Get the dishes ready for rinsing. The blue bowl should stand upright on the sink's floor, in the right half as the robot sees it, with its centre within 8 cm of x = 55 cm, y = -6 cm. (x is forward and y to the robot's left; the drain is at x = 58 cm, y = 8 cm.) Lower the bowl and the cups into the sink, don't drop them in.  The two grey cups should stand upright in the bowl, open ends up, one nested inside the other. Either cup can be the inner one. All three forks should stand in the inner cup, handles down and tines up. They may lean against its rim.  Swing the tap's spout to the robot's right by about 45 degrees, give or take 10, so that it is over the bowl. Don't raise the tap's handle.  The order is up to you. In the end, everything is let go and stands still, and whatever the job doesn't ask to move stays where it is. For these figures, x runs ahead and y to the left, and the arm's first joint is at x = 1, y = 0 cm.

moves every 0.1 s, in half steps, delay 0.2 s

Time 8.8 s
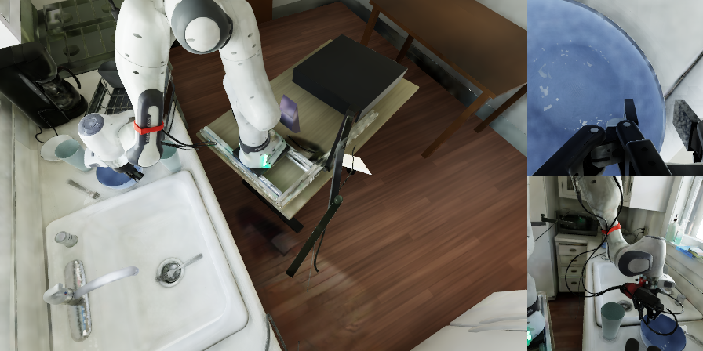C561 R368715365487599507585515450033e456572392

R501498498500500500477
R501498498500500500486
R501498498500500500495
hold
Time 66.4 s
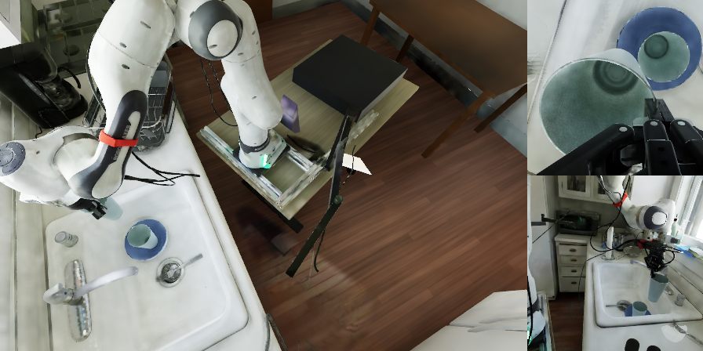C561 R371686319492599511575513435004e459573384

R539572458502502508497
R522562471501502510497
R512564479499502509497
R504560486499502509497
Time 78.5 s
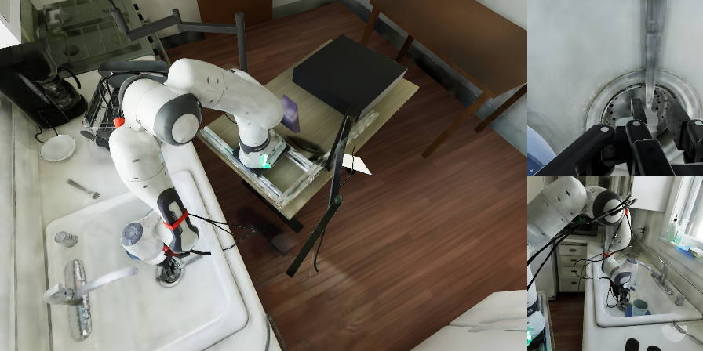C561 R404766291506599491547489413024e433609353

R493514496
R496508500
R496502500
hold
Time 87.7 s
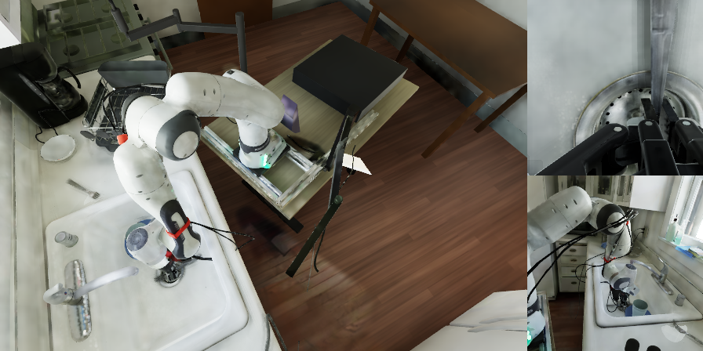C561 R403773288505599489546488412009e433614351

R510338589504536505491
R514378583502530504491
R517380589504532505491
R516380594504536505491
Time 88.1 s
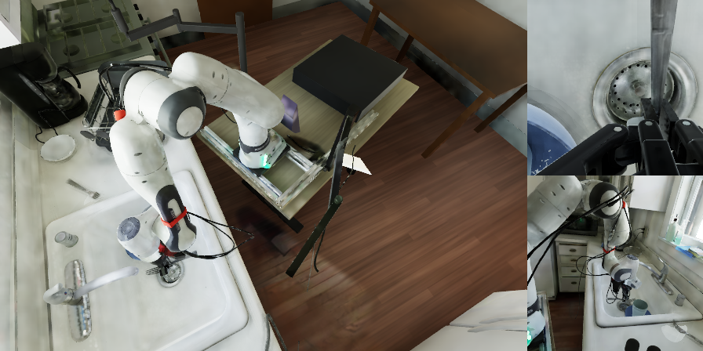C561 R401754294502599489533489406009e438600357

R509368598505544508491
R505354601504548509491
R489350593504550509491
R477352586502552508491
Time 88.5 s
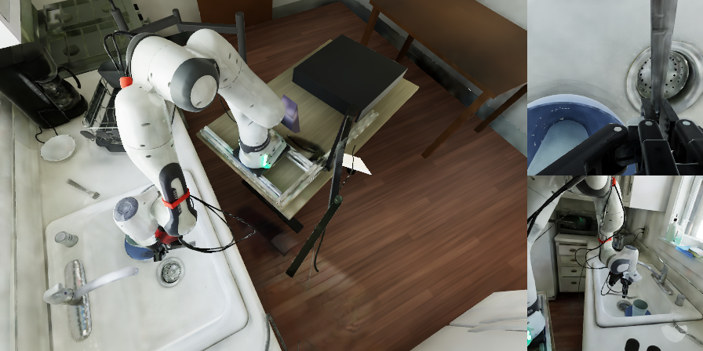C561 R400738304497600492514492401009e449586365

R471384569506540522491
R468416553510528534491
R475446539514520543491
R480464525515514546491
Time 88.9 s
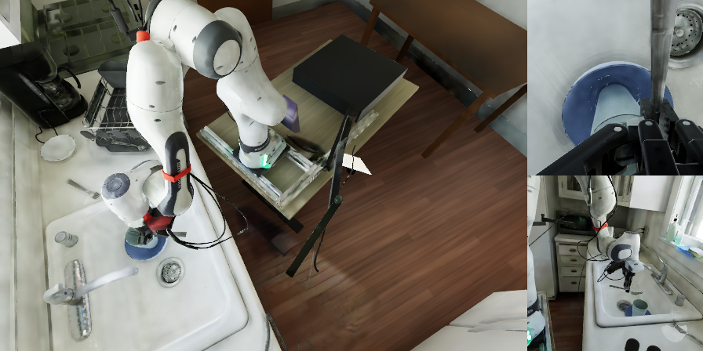C561 R393719314485599497493496400009e459576375

R474472517516512547491
R467472513515512549491
R454468507517512550491
R446466501516510551491
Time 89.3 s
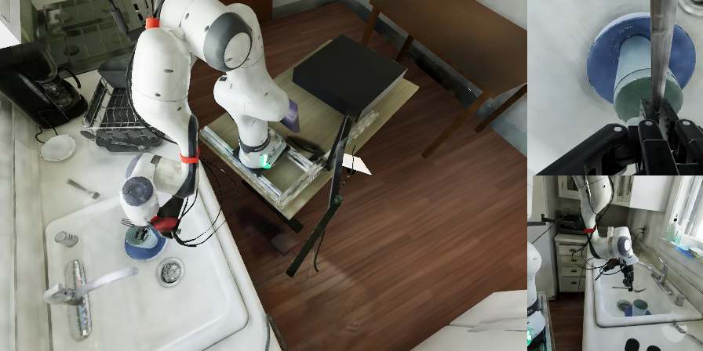C561 R390715318462592508486502401009e464574377

R440470495516508551491
R437478493517508550491
R433486491519508551491
R430490489521506550491
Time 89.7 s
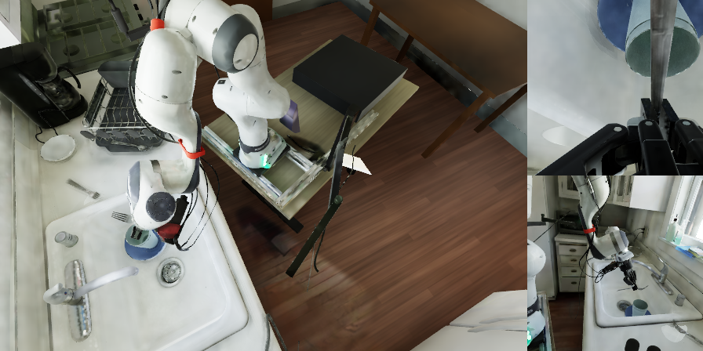C561 R383709319441578519477506403009e467575373

R429494486521506550491
R430496484521506550491
R446502484516502535491
R451504485516502533491
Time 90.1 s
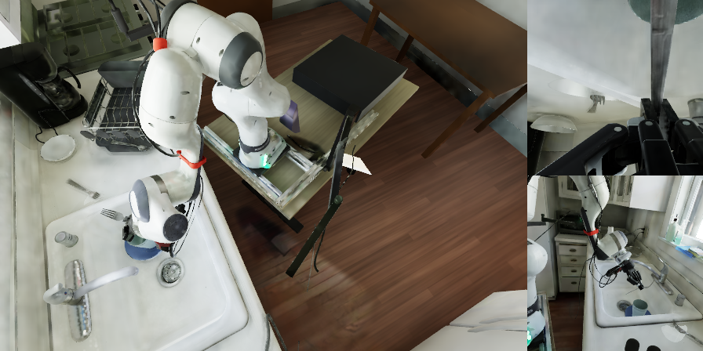C561 R374706320425559530469508405009e468579365

R453502486515500530491
R453500488515500530491
R465504488513498522491
R469506489510498518491
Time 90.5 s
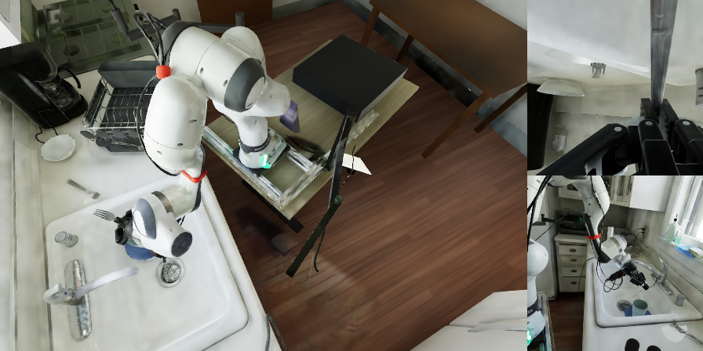C561 R368704319417544536464509407009e469584356

R473506491510498515491
R473504491511498516491
R473506491511498516491
R475506492512498514491
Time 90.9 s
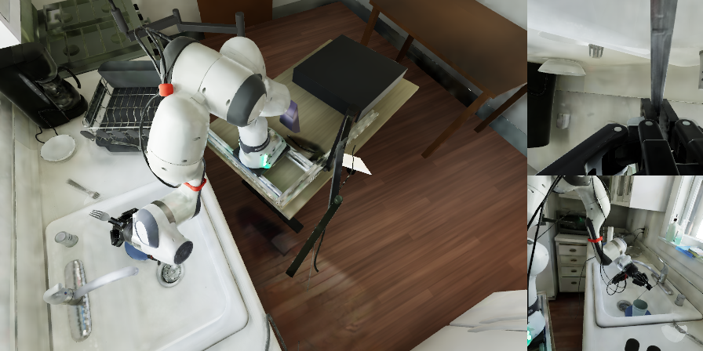C561 R364704318415535539462508408009e469588351

R477508491509498512491
R482510491508498510491
R485510494508496507491
R490510494508496502491
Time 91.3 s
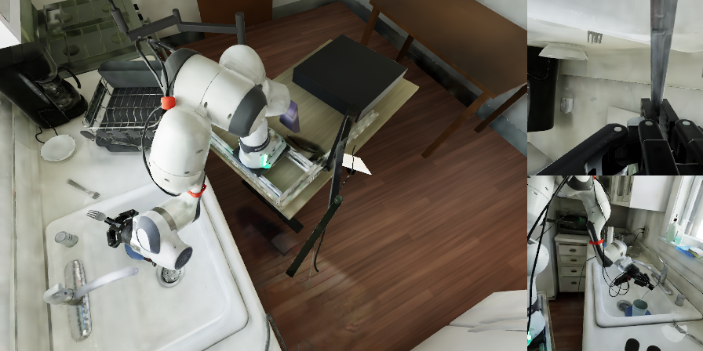C561 R362703318413527541459508409009e470591347

R491512495507496500491
R494510494505496499491
R496510495505496499491
R498510496505496499491
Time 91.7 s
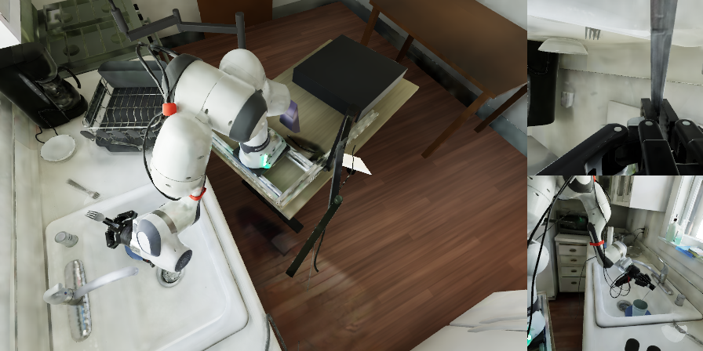C561 R361703318413525541459508409009e470593345

R498510496504496498491
R498508496
R497504498
hold
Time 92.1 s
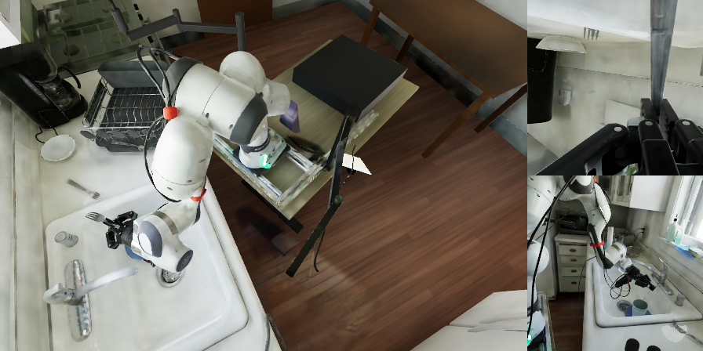C561 R361704318412524541460509409009e470594345

hold
hold
hold
hold
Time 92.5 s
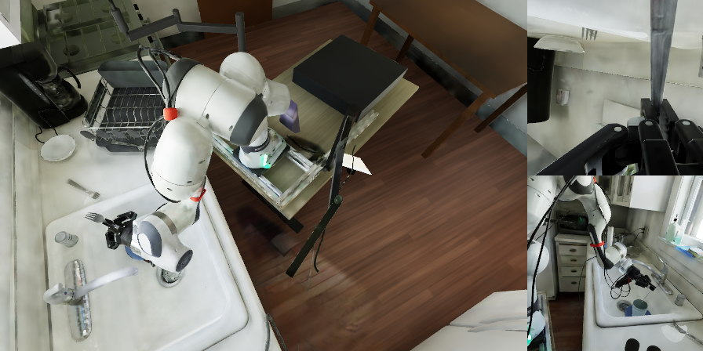C561 R360704317412524540461510409009e470594344

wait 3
R506518501
R511540502
R518566501
R521590503
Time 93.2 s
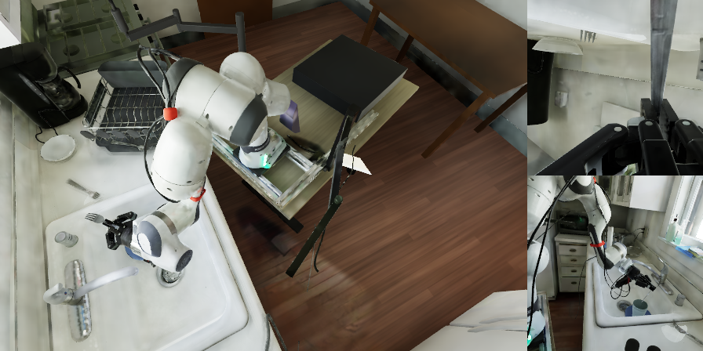C561 R360705317412525540461510408009e470595343

R525604501
R523606500
R514584499
R512576500496506502491
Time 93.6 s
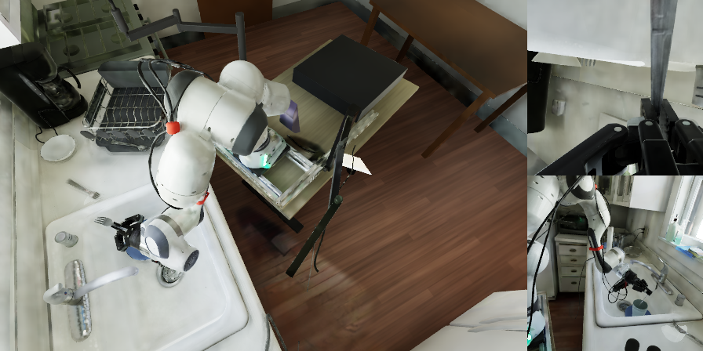C561 R364716317411526538463512408009e470600340

R511566502495506501491
R510562503495508501491
R511556504495508501491e502544473
R509548505495508501491e504540477
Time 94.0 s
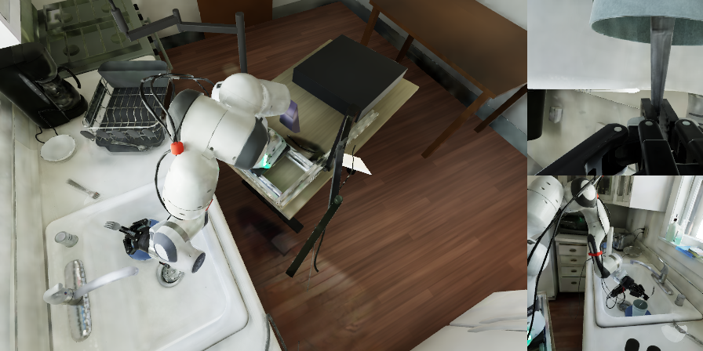C561 R365724317411525538464512407009e470606335

R510542503495506501491
R510536503496506502491
R510534503496506502491
R511532504496506502491
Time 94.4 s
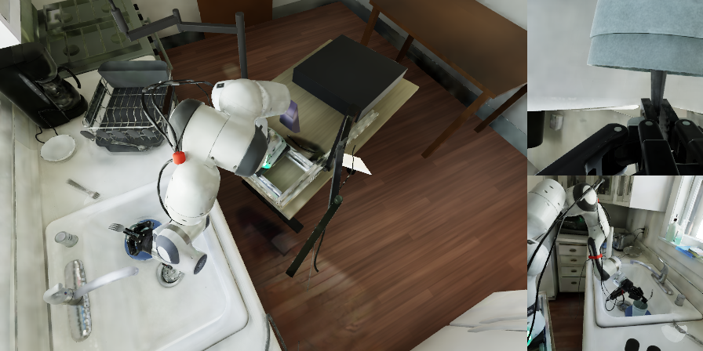C561 R366729317411526538464512408009e470610333

R511534504495506504491
R511530504495506504491e516530481
R510524506496506502491e516526484
R509518505496506502491
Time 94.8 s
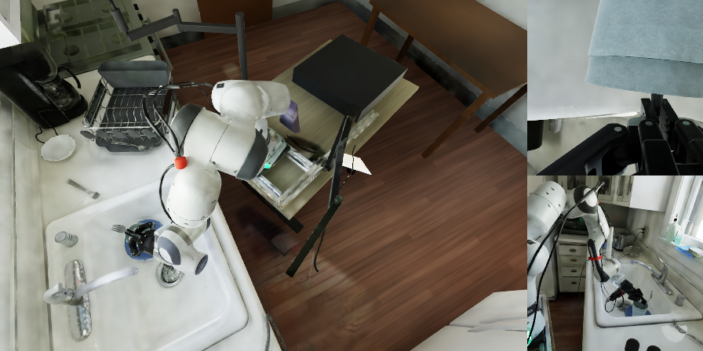C561 R366732317411526538464512408009e470612332

R506512506495506504491
R504510505495506504491
R503510507496506502491
R504510505496504502491
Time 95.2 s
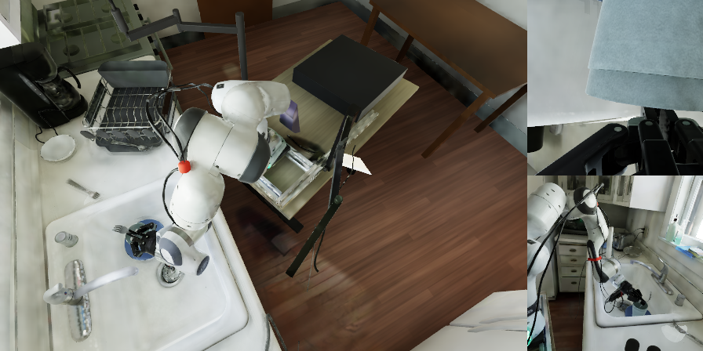C561 R367733317411526539463512408009e472614331

R502508504
R501504503
R502502501
hold
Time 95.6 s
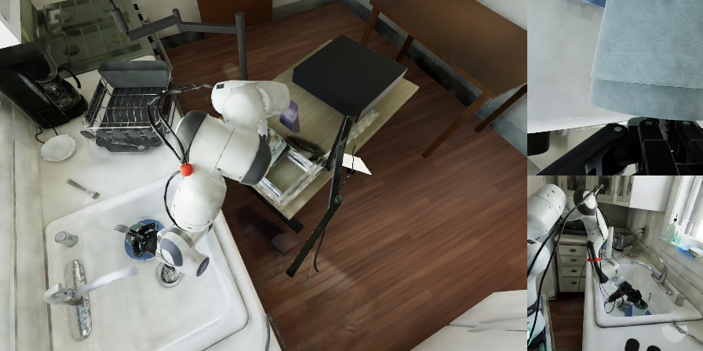C561 R367734317412525540461510408009e472615330

hold
hold
R500498500500500500528
R500498500500500500528
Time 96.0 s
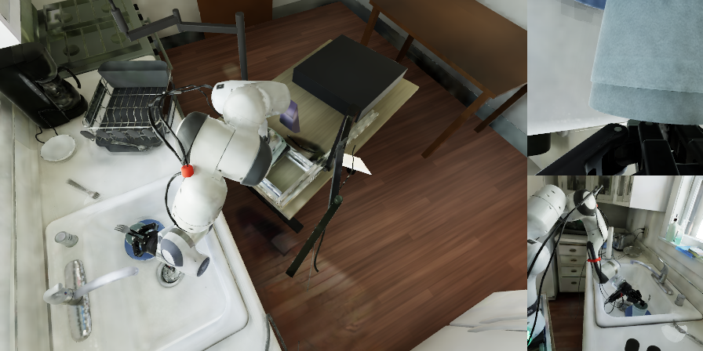C561 R367735317412525540461510408009e472615330

R500498500500500500527
R500498500500500500518
R502498501500500500509
hold
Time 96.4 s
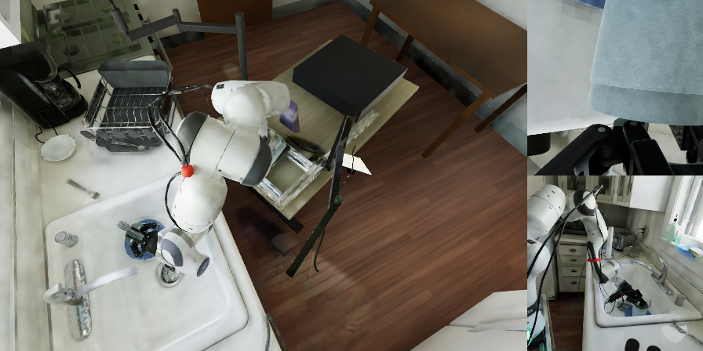C561 R367734317412525540461510408036e472615330

hold
hold
hold
hold
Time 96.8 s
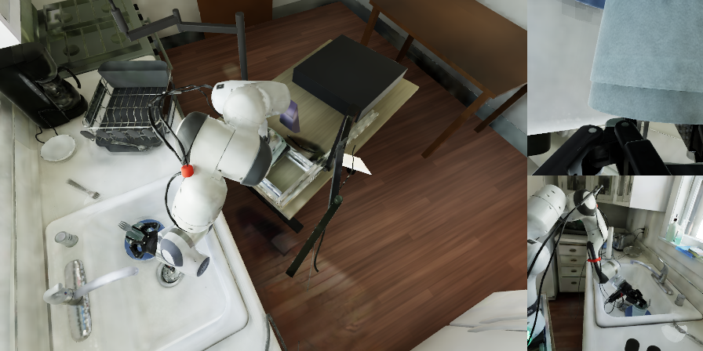C561 R367734317412525540462509408037e473615330

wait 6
R517488494
R534478485
R551456481497502493500
R560436482495504485500
R548428494489504472500
R532426505485506463500
R516430516479506453500e467370602
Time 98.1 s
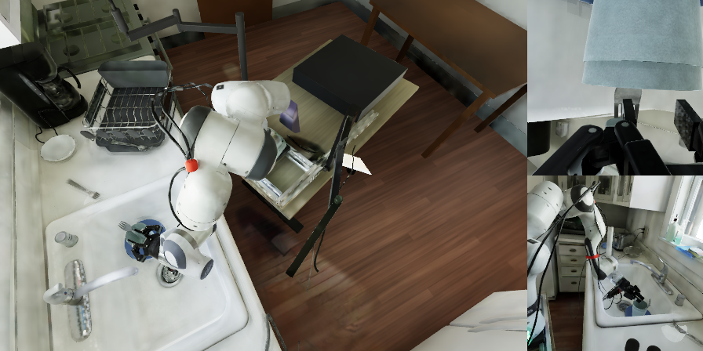C561 R373729312412529538462507408037e474608334

R505434524478506447500
R498436527474504445500
R499440525473504447500
R500444523473504447500
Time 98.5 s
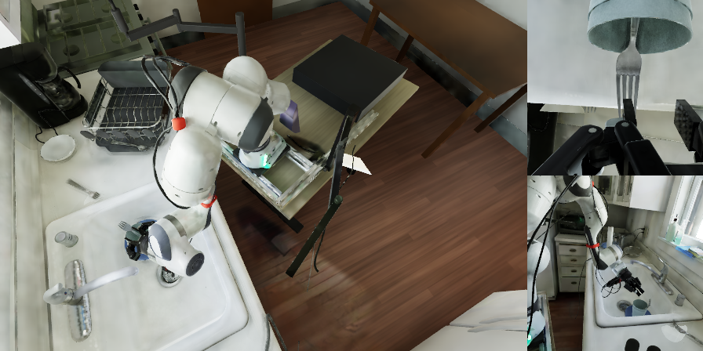C561 R374719312422551536460505408037e471593346

R501448522474502450500
R498454520474500450500
R495460520474500450500
R484464527477500453500
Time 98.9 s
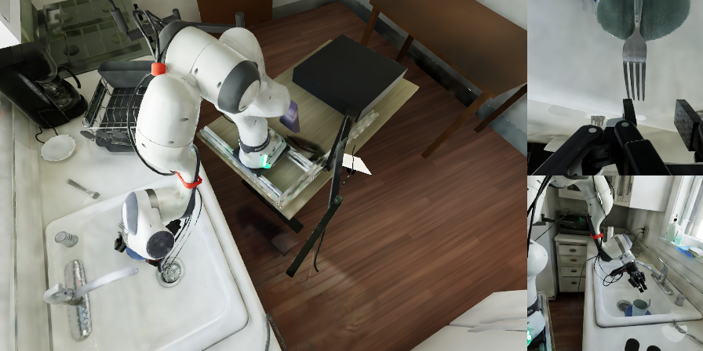C561 R372712315436570531458502409037e466583359

R473464533476500458500
R457476542483498469500
R444488551487498478500
R438500556493498484500
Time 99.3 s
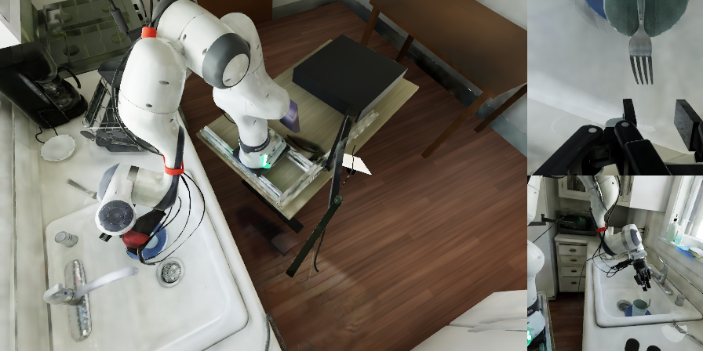C561 R368705320456587522456500410037e462577371

R435514554496498488500
R431522554496498491500
R425530551496498491500
R419536550498498492500
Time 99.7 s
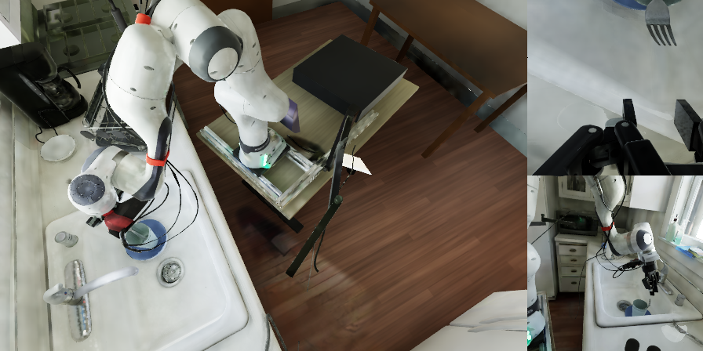C561 R359704330462590519455500411037e458577374

R413536548498498492500
R411536545499498495500
R430530528
R436528522500498496500
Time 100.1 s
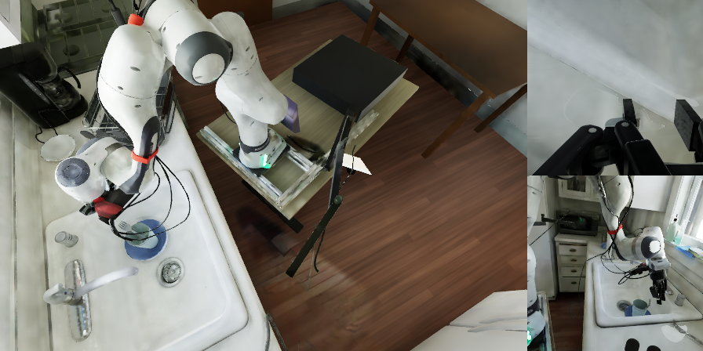C561 R349708339466592517454500411037e453579375

R442528519
R443526517499498495500
R445524518
R450524517
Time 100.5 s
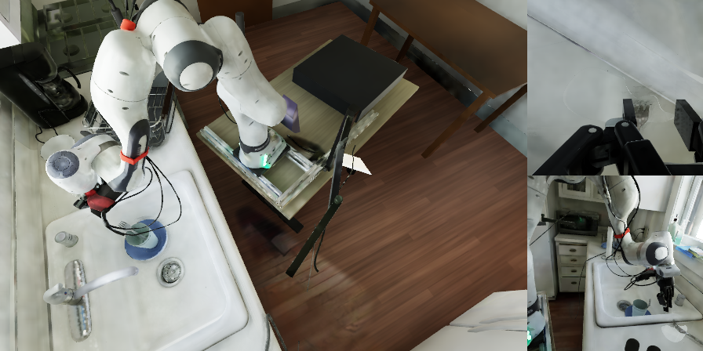C561 R342710344467593517453500412037e448581374

R456522511
R467520504
R469518500499496497500
R472518500
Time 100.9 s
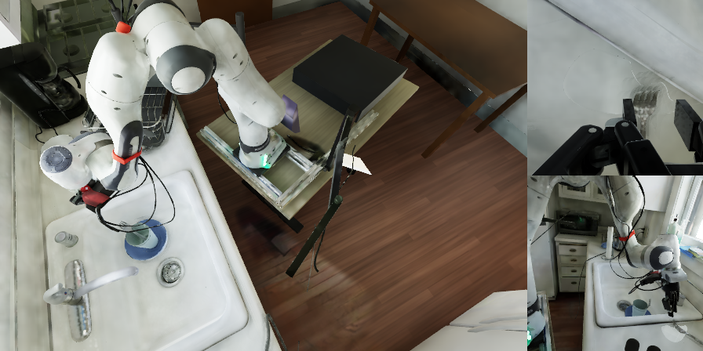C561 R338711347468593517453500412037e445583374

R468518502
R468518507
R468518507
R473518502
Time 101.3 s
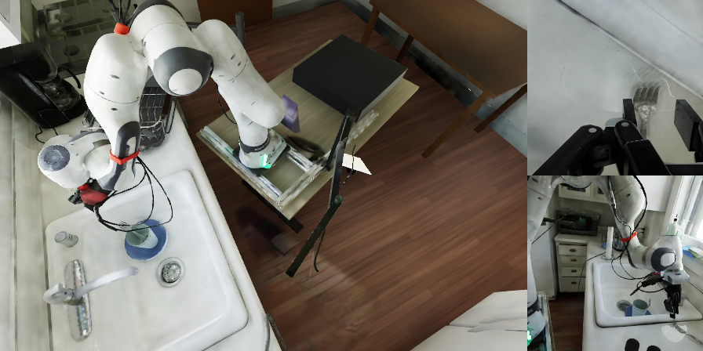C561 R336712348469594517453500412037e444583374

R478516498
R482514494
R484514493
R484514493
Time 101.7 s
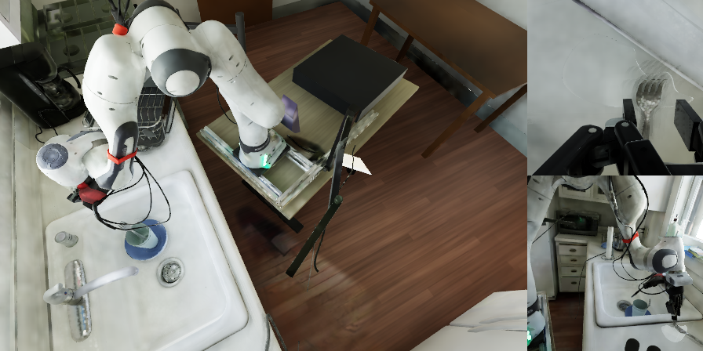C561 R335712349469594517453500412037e443584374

R482514494
R486512496
R488510497
R494506499
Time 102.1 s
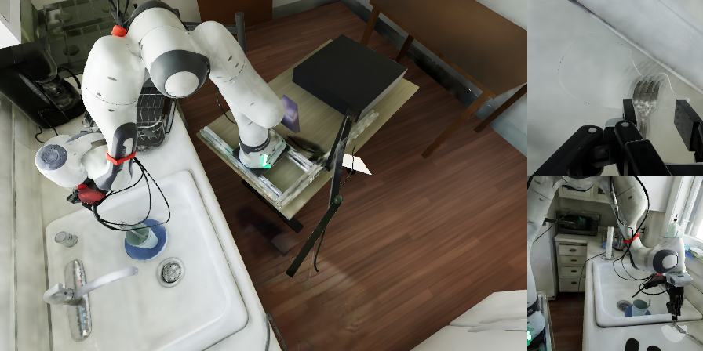C561 R334713349469594516454500411037e442585374

hold
hold
R503496499
R503496502
